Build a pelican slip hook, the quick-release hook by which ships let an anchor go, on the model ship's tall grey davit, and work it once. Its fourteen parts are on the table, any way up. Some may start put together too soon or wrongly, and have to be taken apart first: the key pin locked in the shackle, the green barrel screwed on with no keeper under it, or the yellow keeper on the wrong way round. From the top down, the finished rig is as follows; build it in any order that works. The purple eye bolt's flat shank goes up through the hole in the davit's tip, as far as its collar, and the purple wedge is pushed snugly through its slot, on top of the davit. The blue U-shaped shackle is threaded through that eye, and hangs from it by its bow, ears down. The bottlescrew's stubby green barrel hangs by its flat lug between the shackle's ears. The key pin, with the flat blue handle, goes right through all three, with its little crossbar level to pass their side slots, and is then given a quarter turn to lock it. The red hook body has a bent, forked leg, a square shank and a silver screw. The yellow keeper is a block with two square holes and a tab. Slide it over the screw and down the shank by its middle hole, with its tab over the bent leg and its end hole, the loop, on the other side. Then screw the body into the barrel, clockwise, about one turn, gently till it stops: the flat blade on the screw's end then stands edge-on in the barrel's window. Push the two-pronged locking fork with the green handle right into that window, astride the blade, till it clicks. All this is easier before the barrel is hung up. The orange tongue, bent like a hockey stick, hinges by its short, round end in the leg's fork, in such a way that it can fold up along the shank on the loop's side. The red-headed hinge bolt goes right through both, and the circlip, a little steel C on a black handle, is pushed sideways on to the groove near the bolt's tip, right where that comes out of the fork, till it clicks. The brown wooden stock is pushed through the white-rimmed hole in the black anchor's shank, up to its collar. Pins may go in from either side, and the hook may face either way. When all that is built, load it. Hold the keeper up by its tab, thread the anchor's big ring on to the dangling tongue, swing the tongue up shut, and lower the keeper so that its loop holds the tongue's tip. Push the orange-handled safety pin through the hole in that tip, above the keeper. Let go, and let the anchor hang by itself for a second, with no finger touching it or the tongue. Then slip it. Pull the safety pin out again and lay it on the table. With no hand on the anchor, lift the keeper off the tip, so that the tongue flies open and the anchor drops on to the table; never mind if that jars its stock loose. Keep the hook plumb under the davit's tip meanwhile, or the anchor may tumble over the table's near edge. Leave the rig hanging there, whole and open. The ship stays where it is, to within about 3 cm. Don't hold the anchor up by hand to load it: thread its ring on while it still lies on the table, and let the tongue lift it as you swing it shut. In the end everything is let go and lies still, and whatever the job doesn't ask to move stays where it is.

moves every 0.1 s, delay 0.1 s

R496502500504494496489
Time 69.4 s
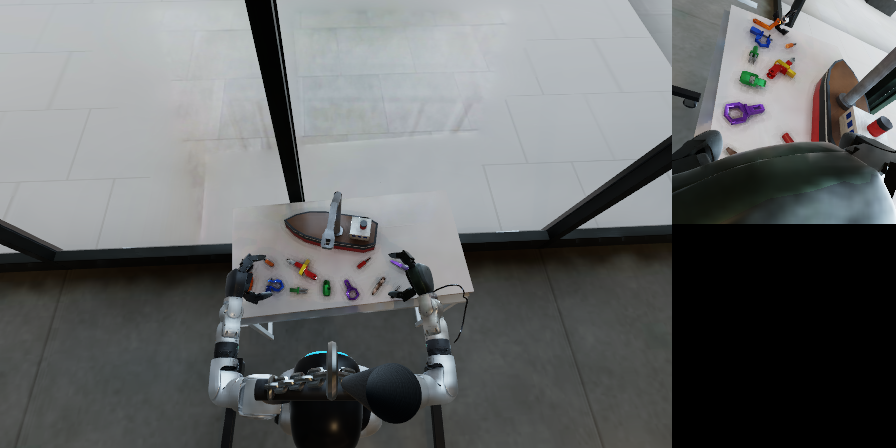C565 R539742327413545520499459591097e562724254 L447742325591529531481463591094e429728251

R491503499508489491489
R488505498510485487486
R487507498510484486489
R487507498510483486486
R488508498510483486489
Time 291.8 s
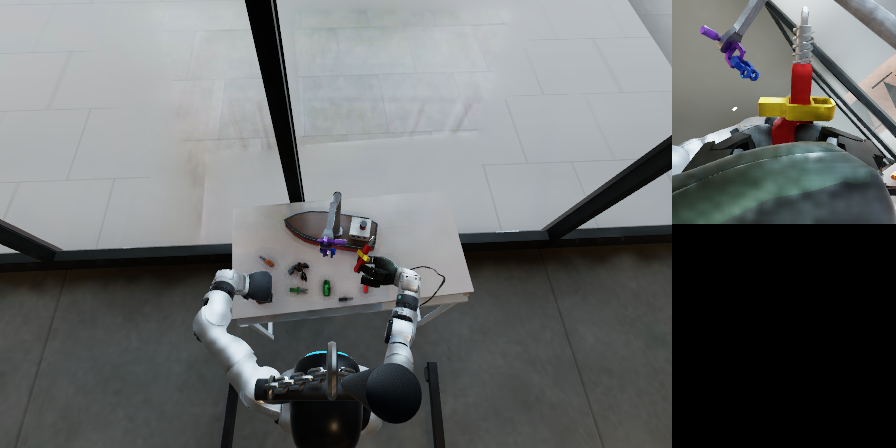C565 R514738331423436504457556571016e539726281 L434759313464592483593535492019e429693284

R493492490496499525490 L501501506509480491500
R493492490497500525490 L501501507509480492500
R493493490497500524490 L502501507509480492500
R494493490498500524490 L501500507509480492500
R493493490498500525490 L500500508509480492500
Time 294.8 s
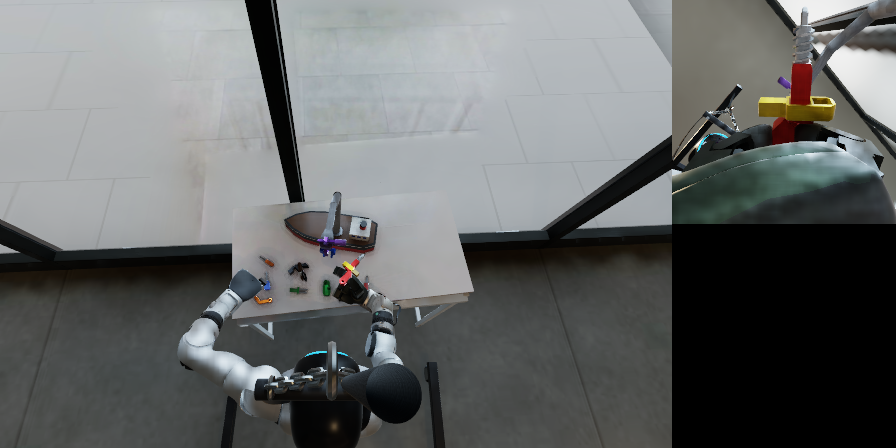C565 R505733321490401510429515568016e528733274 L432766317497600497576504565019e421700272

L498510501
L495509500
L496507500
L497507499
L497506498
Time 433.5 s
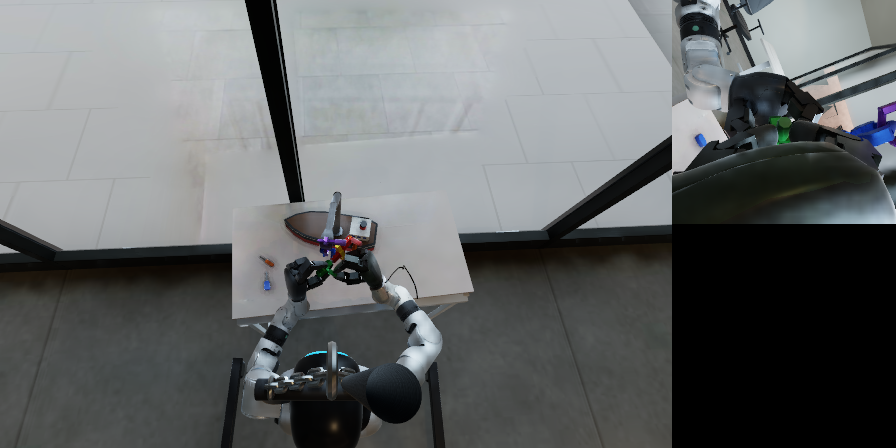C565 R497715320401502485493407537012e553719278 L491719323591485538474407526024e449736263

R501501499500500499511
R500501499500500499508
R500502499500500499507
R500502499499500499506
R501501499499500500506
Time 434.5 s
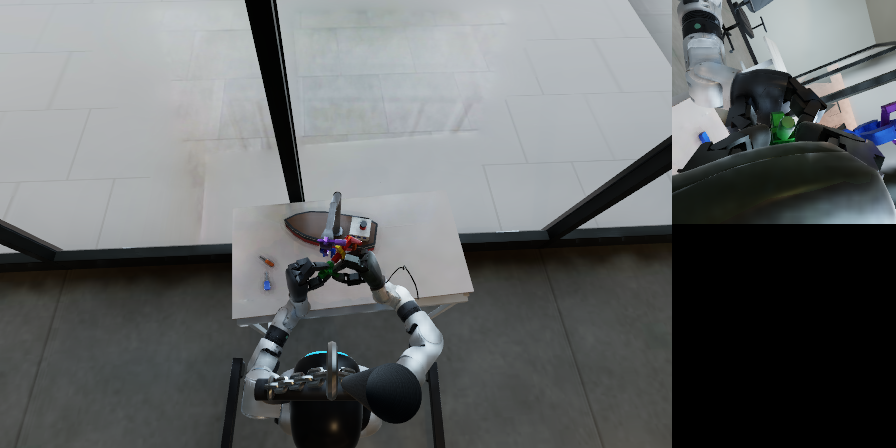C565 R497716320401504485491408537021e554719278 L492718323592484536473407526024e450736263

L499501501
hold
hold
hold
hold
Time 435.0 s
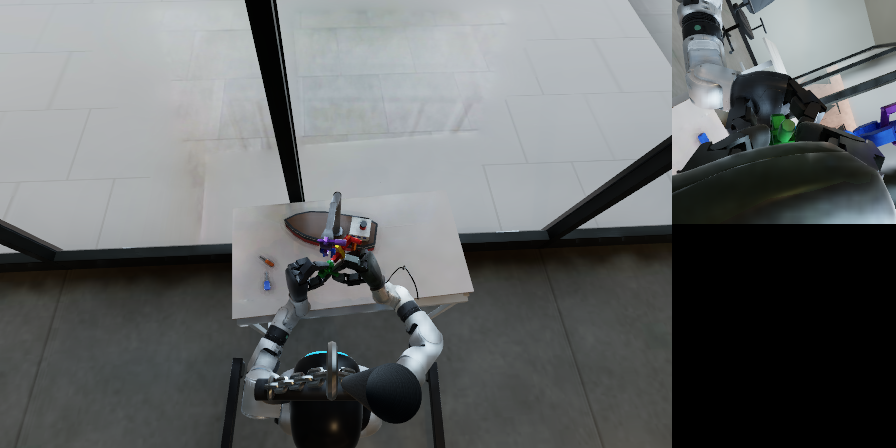C565 R497716320401503485491408537021e554719278 L492718323592484537473407526024e449736263

hold
hold
L500501500
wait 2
L493499498504500507490
L485498496509500514490
L480497494513500518490
L481496492515500517490
L483496492516500516490
L482496493516499516490
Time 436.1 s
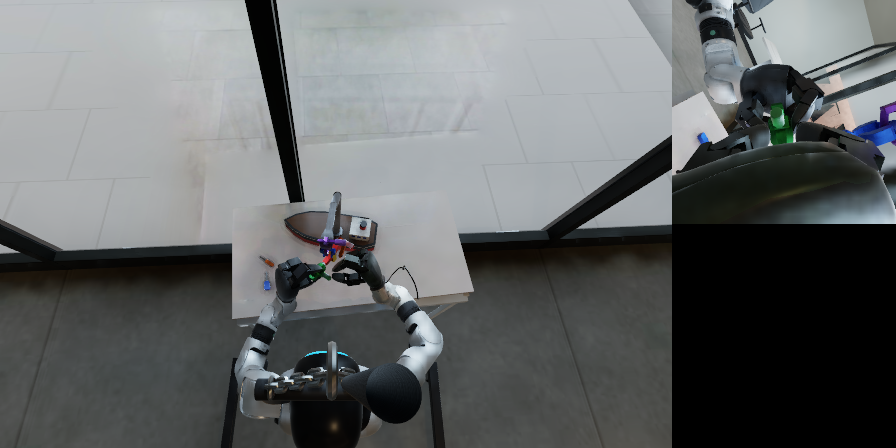C565 R497716320401503485492408537021e554719278 L485718321594500535497400509024e441733263

R501500500 L483498494517499516490
L483498495517498516490
L485501495517498516490
L484503496516497516490
R500500501 L486504496517497516490
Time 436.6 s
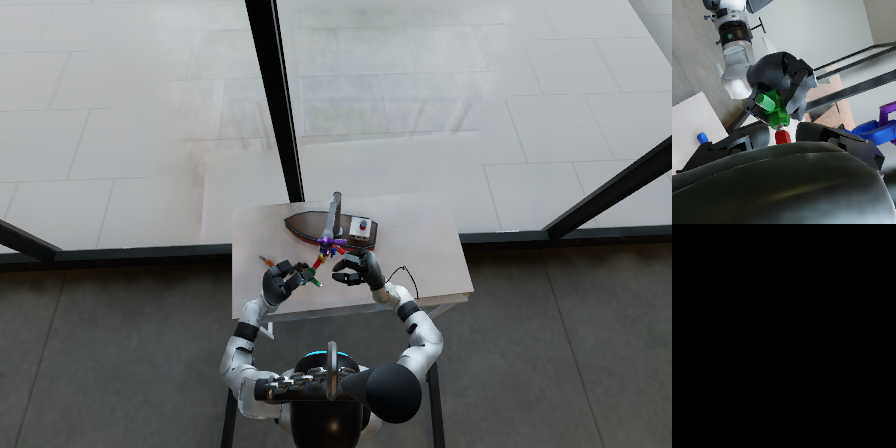C565 R497716320401503485492408537021e554719278 L479719318592513537519403487024e434729263

R501500501 L487505496517496517490
R515501503500500498506 L489506496516496516490
R529501504500500497506 L490507497515495516490
R527501504500500497505 L492505499511496511490
R522507501499500491513 L492507499512495512490
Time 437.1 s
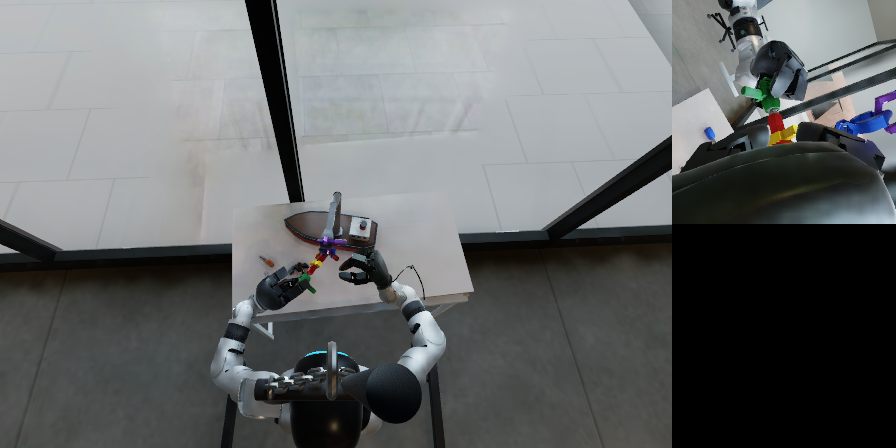C565 R504717321401505486490408538022e556717277 L476723314586527543544416466024e430726262

R518514499499500483512 L492509498513495513490e498501493
R517520499498501478518 L493513497515495517490e498501491
R511523497497500477515 L494514497515495518490
R508524497497501477520 L496516497515494520490
R507525496497501476517 L497518497514494520490
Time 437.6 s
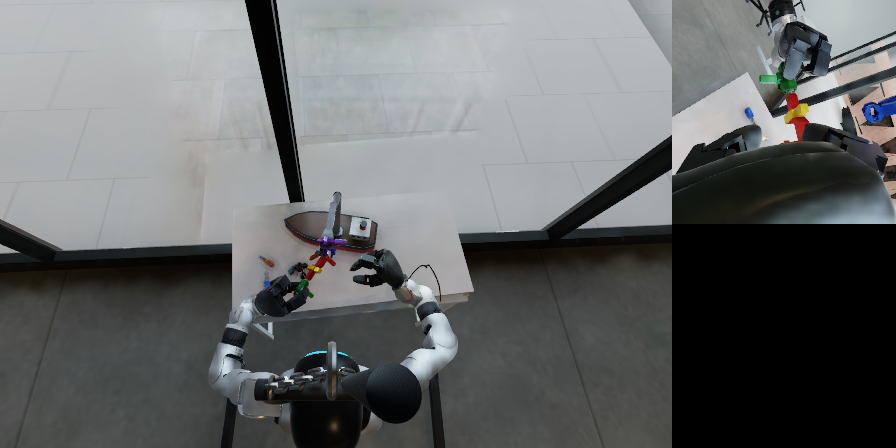C565 R511722321405529487468414540035e561713275 L475729312578536552560434456024e429726259

R506525496498501476521 L499520497513494520490
R506526496498501475517 L501523497512495521490
R506526496497501475521 L503526496513495521490e492493496
R506526496497501475517 L504527496513495521490e492492498
R505525496497501476516 L505531495512495520490
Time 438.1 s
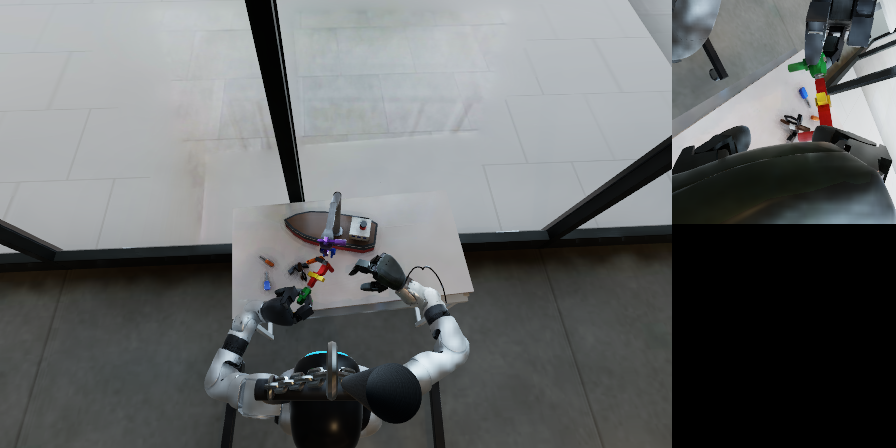C565 R513732319421559486441432544053e565707273 L476739309561548563579465450024e427725256

R504524497498501476512 L508531495512496519490
R505524497499501476510 L507535496511496520490
R505522498499501477508 L506537496509496518490
R504516499499501483506 L503531494504497512490
R504513499499501486506 L499526497501497509490
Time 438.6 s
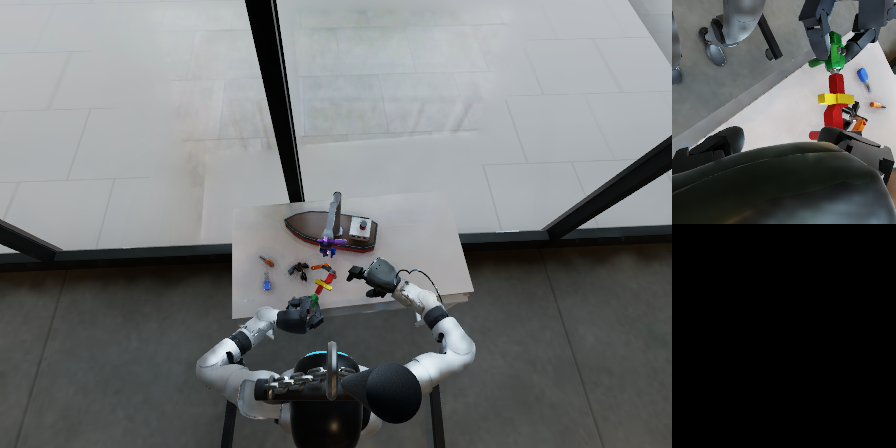C565 R514743317445582483422457546062e567704272 L481754306545553572585498448024e425720263

R504512499500501487505 L497523499499496508490
R504512499500500487505 L497521502499497507490
R504510500500500489505 L496516503499497506490
R504508500500500491505 L496512504499497504490
R503508500500501491505 L496506505501497503490
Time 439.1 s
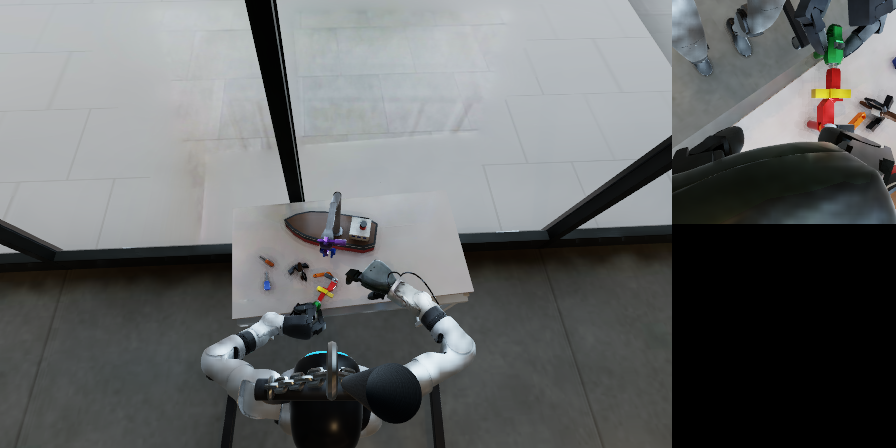C565 R515747316457589482417470547063e567704272 L482763304540559570586504448024e427720267

R502508500500501490505 L496502505501498502490e502495510
R502509500500500490505 L495501505501498501490e501493511
R502509500500500490505 L495501504501497500490
R502509499500500490505 L494501504501496500490
R502507500501500492505 L495501505501497501490
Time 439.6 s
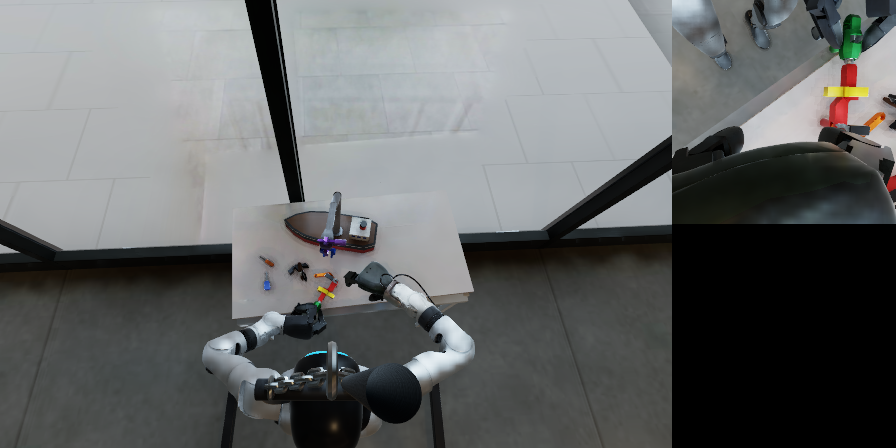C565 R516750316468593481415480548063e566704273 L482763305540559570585504448024e428719270

R501504500501500495500 L495500505
R501502501501500497500 L496500504e501495506
L498499502e501496507
hold
hold
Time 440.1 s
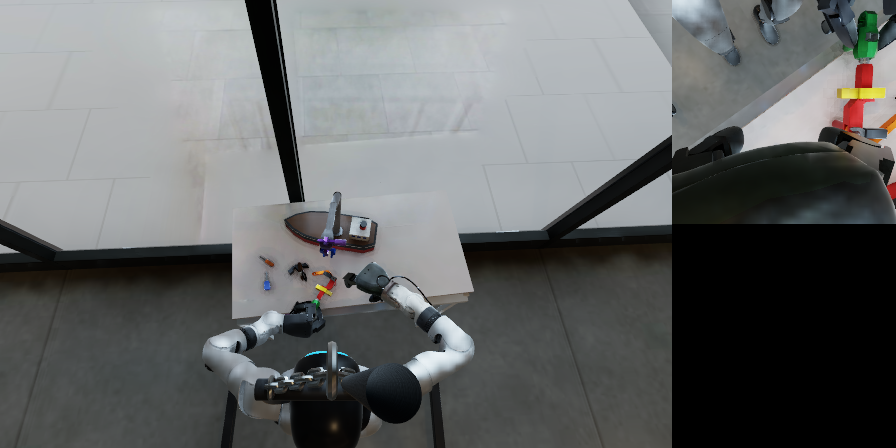C565 R516751315472594481414485548063e566704273 L481763306537559572586506450024e428718271

hold
hold
hold
hold
hold
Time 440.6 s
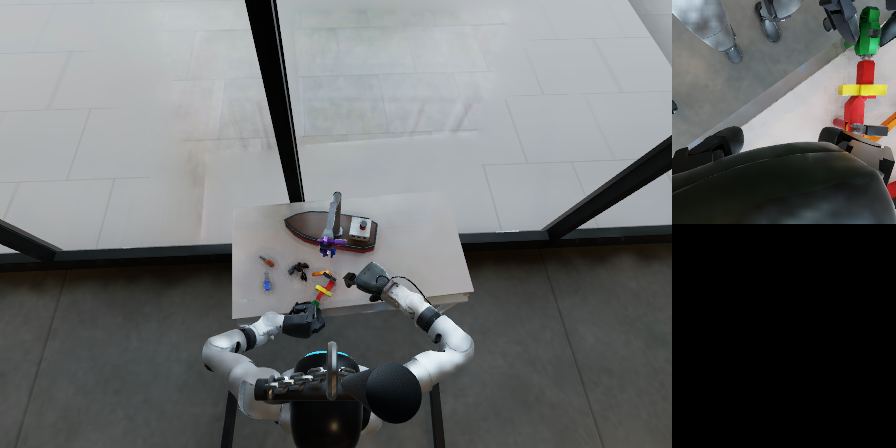C565 R516751316473595481414485548063e566704273 L481763306538559572586506450024e428718271

hold
hold
L495500500
L490500499
L486500498
L486501497
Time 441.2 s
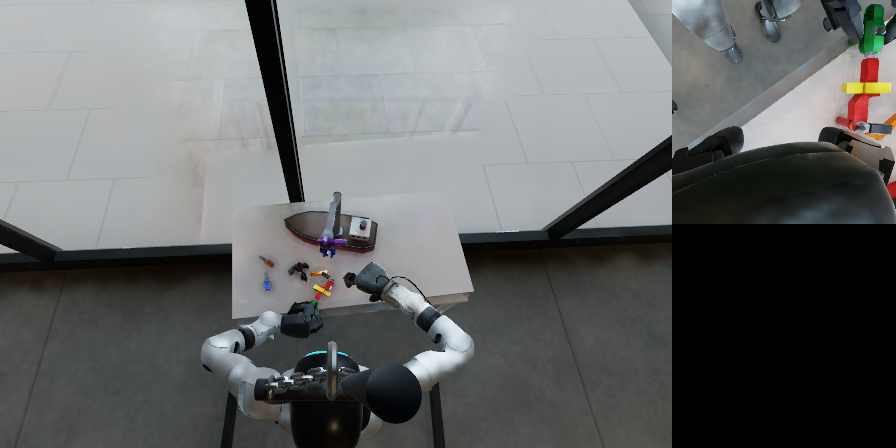C565 R516751316473595481414485548063e566704273 L478763305538559572586506450024e427717271

L486501497e497494502
L486501498e498494503
L485501497
L484502496
L485501497
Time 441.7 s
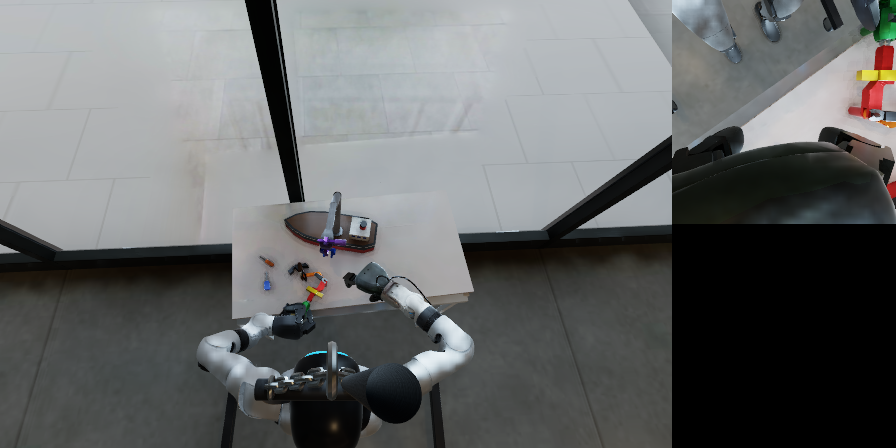C565 R516751316473595481414485548063e566704273 L472763305538559572587505450024e426715271

L485502496
L485502497
L487502498
L489501499
L490501499e499497502
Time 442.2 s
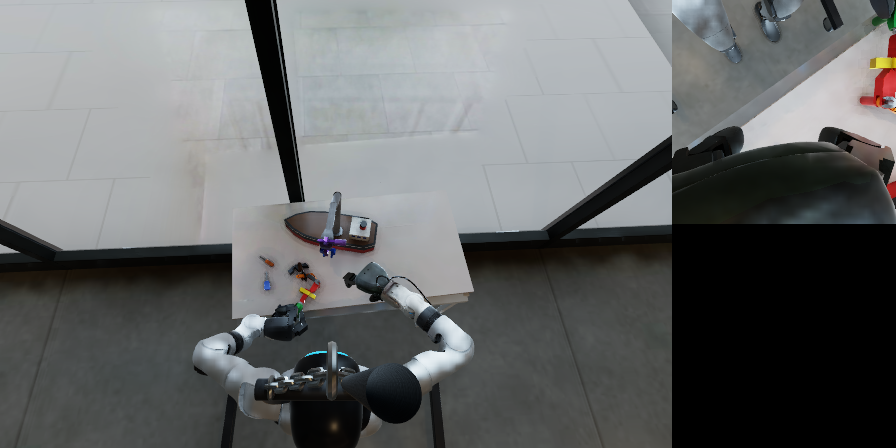C565 R516751316473595481414485548063e566704273 L467763304538559571586505450024e424714269

L489501498e499497502
L489502497
L491503497
L494502499
L496502498
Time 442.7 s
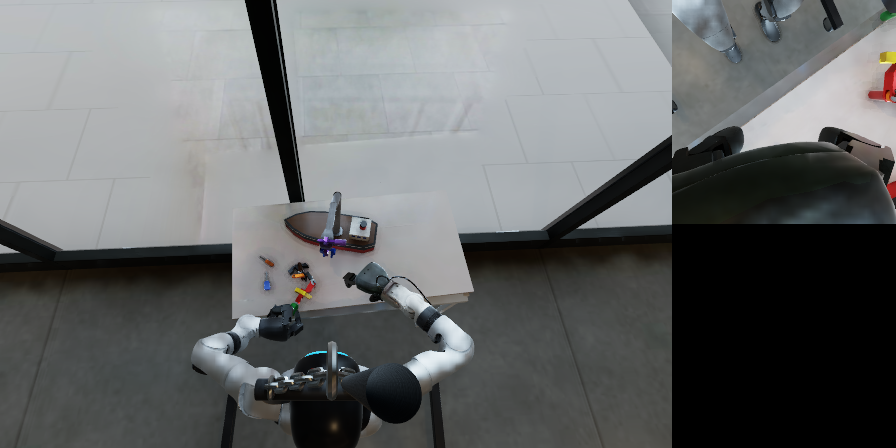C565 R516751316473595481414485548063e566704273 L464763304538558572587505450024e424713270

L497502498
L497502498
L498502498
L499502499
hold
